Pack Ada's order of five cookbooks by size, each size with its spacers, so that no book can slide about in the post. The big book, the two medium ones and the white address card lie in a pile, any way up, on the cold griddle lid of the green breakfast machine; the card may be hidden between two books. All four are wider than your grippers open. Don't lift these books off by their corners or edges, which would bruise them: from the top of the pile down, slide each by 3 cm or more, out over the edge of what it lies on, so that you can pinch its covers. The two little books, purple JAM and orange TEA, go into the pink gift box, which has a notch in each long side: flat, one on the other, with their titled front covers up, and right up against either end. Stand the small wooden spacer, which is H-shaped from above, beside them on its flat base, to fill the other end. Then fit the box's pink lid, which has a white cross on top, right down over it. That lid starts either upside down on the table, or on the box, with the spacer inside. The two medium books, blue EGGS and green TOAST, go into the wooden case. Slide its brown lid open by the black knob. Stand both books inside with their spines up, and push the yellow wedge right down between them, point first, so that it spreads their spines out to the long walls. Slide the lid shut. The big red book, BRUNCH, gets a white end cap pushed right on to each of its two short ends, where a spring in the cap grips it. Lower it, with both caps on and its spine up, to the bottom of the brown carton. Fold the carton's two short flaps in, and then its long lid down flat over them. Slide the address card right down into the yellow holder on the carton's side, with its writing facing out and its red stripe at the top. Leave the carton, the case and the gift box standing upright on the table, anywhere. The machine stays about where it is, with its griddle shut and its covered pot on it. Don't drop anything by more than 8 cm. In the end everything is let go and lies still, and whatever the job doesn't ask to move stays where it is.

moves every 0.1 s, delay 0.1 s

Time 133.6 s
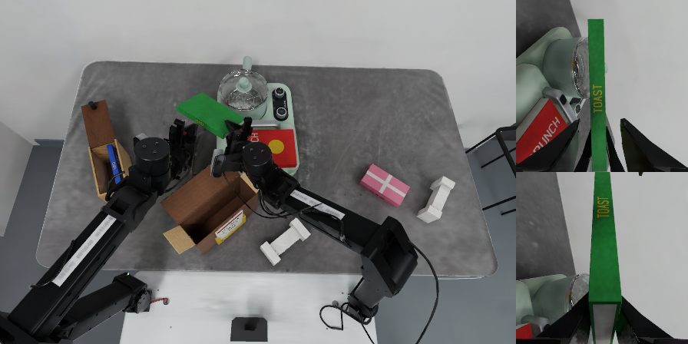C567 R489672356455523586522409536015 L471663345531540586523409534028

hold
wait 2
L502504508499500500500
L505509517
L507511522
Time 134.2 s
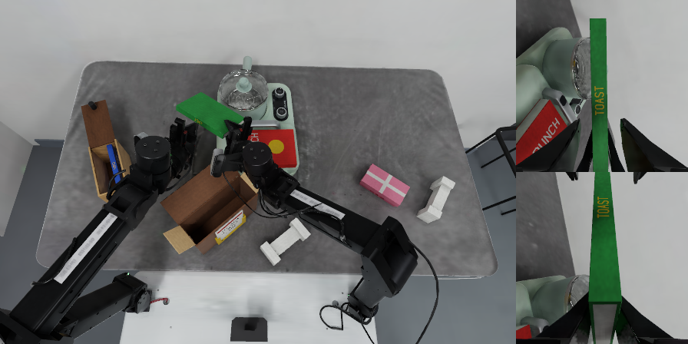C567 R489672356455523586522409536015 L472664347531540586523409535028

L507509523
L506505519
L505504515
L503501508
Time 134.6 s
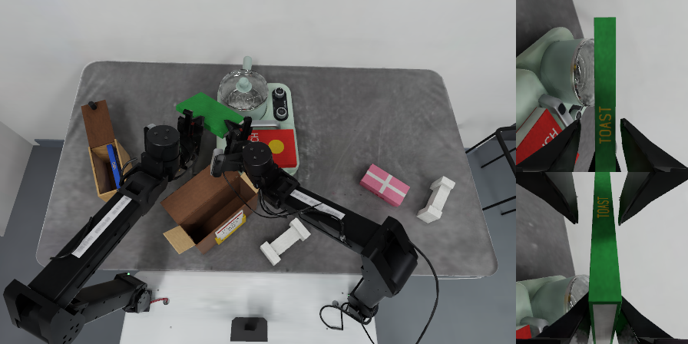C567 R489672356455522586522409536015 L474669354531541586522409536028

L501499503
L501498501
hold
hold
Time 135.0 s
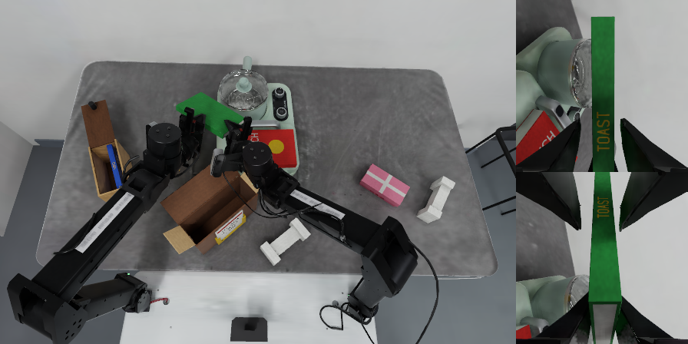C567 R489672356455522586522409536015 L475669355531541586522409535028

hold
hold
L500500500499500500472
L500500500499499500472
L500501499499500500485
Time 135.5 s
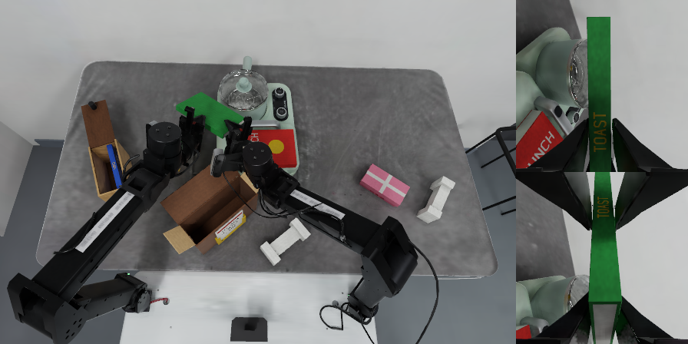C567 R489672356455522586523409535015 L475668356531541586523409535016

L500502499499499500487
L500502499499499500487
L500501500500500500487
hold
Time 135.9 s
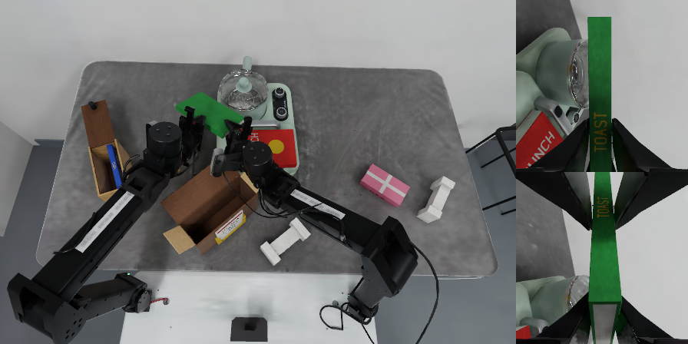C567 R489672356454522586523409536015 L475668356531541586522409535015

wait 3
R500500499500500499517
R501501499500500499517
R504499493500500499513
R508500487 L500497500
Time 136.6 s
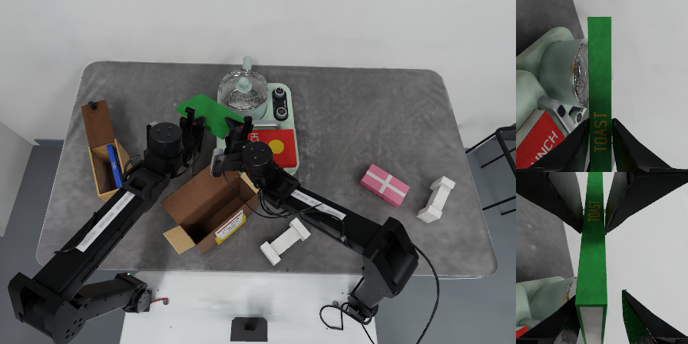C567 R489671356454522586523409535030 L475670356531542585523410536015

R513499479 L499497500
R517499475 L499498501
R515500477 L490500504499499505490
R513501482 L480503506498498510490
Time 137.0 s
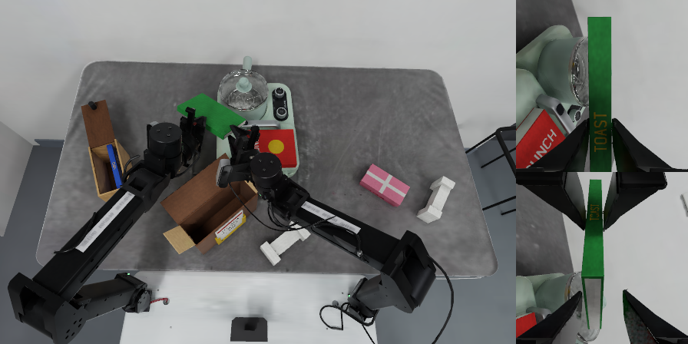C567 R493668347453521586523409534031 L475669356532542585524410536015

R508505490 L465507509495499518490
R504509496 L455508511493500524490
R502511499498501498500 L445508507489503528490
R502510499 L440509503486505530490
